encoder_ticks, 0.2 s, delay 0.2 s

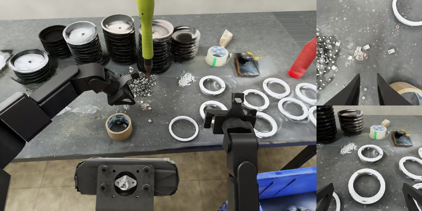R joints -4 6 -2 -120 -5 -1 53, 449 -231 132, 94 -1 -33, 0 -100 3, 99. L joints 57 -28 -59 72 60 -41 -58, 521 79 80, 16 -56 -81, -97 -25 -2, 24. Camera 22 -28 665, 63 1 -78, 3 -100 0
2006,2119,2023,682,1995,2041,2654,99,2701,1725,1375,2868,2735,1577,1391,24

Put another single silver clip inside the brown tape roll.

2006,2119,2023,682,1995,2041,2654,99,2799,1872,1327,2478,2538,1268,1637,24
